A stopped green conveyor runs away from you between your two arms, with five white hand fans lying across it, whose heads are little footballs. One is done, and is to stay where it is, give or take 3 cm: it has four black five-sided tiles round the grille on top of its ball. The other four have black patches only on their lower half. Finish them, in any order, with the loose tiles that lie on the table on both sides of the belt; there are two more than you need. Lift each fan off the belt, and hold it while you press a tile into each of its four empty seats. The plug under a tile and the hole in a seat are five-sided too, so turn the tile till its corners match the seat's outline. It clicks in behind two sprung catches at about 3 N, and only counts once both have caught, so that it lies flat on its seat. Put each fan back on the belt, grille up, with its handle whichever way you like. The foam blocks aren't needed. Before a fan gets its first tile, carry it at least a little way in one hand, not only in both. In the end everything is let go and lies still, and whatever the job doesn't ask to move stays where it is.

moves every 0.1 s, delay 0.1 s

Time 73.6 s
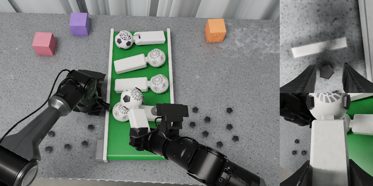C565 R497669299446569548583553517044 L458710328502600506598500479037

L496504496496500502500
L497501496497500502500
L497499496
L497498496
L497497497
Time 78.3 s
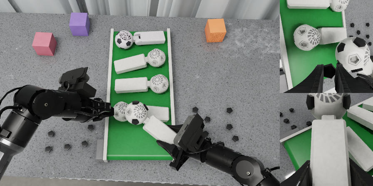C565 R513682300426550545555506583044 L479666311559578523581442488018

L523486502501500489500
L523488503500500489500
L523490504500500490500
L522493506500500491500
L522496508500500492500
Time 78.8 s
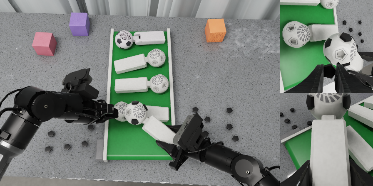C565 R513682300426550545555507583044 L482664309562575522578439487018

L522498509499500493500
L521499509499500493500
L519497508500500493500
L517495508500500493500
L517494507501499493500
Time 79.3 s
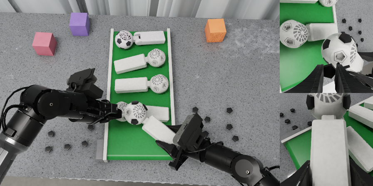C565 R513682300426550545555507583044 L484666309562576519578439487018

L516494507501499493500
L516494507501499493500
L515494507501499493500
L513494506500499494500
L508496504500500496500
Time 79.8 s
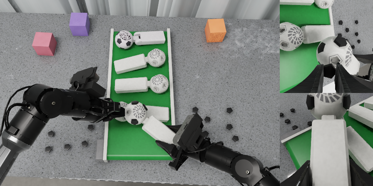C565 R513682300426550545555507583044 L487665311565573520576436488018

L504497502
L502498500
L500499500
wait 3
L501501500
L502502500501501500500
L503503500500502501500
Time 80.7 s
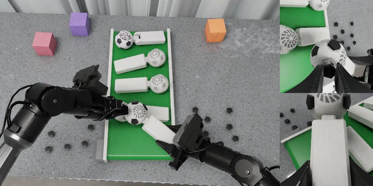C565 R513682301426550545555506583044 L488664311567572520575435487018

L503504500
L503504500
L503504499
L503503499
L502503500499501501500
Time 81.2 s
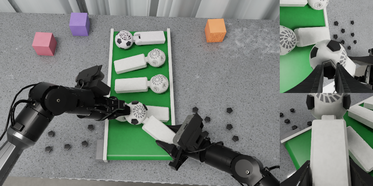C565 R513682301426550545555506583044 L490665311567572519575435486018

L501503500
L501502500
L500502499
L500501498
L500502498
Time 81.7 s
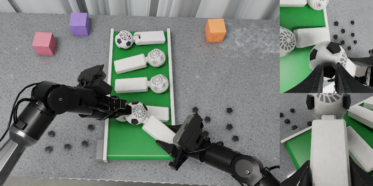C565 R513682301426550545555506583044 L490666312566573518575435486018

L500502498
L500502499
L500502499
L500502499
L500502499
L501503500
L501503500499501501500
L502504500
L503504500
L503504500498501501500
L504504500
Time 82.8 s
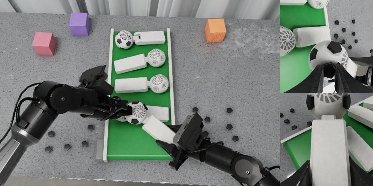C565 R513682301426550545555506583044 L491667312566573517575436486018

L505504500
L505504499498502501500
L504504499
R499499498 L504503498
R499499498 L503503498
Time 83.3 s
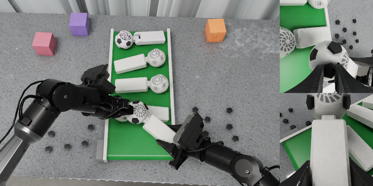C565 R513683301427551546556506583044 L491668313565574516576436486018

R499498498 L503502498
R499499499 L503503498
R499498499 L503502498
R499498499 L503502498
R499499499 L503502498
R499499498 L502502497
R499499498 L502502497
R499499499 L501500497500500499514
R499499499 L499499497
R499499499 L497497497501499499506
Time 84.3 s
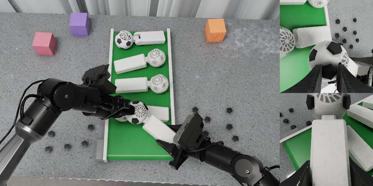C565 R513683301427551545555506583044 L492668312566574515576436486030

L495496498
L492494498502498499500
L490491498503497498500
L491492499503497498500
R502500502 L493493501502497499500
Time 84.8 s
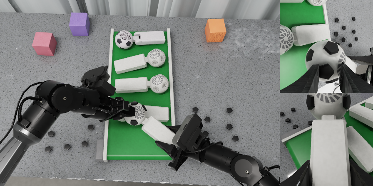C565 R512682300426550544554506584044 L491667311566574516575436485029

R503501503 L494495502502498499500
R503502502 L495495502502498499500
R502502501 L494495503502498499500
R502501501 L495495502502498499500
R502502502 L495496502
R502502502 L497496502
R502502502 L498498502
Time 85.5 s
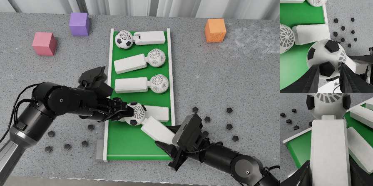C565 R512682300426550544554507584044 L490666311566573517575435485029

R501502501 L499499502
R501502501
R501502500
R500502500
hold
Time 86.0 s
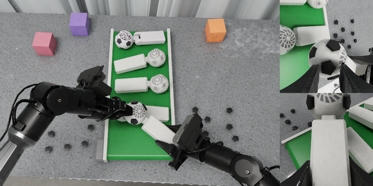C565 R512682300426550545555506583044 L490666311566573518575435485029

hold
hold
L499501499499500500477
L499502499499499500477
L500503498499500500489
L501503498
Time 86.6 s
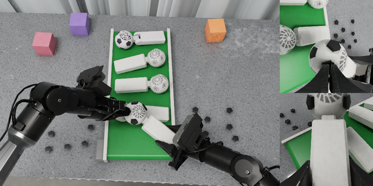C565 R512682300426550545555506583044 L490666311566573518575435486003

L503504499499501501500
L505505499
L506506500498501501500
L507507500497502501500
L506507500497502501500
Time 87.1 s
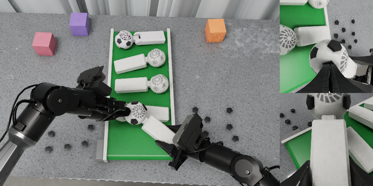C565 R512682300426550545555507583044 L490667311566573518575436486003

L505505499
L505504499
L504504499
L504504498
L504504498
L504503498
L503503498
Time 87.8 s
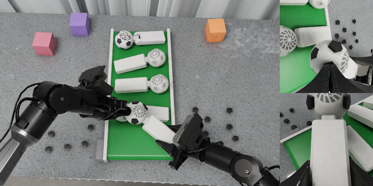C565 R513683301427551545556507583044 L490667312566573517575436486003

R499498499 L503502497
R499498499 L502502496
R499498499 L502501497
R499498499 L502501497
R499498499 L496495496501499499500
R499498499 L491489496503497498500
R499498499 L481479494506495497500
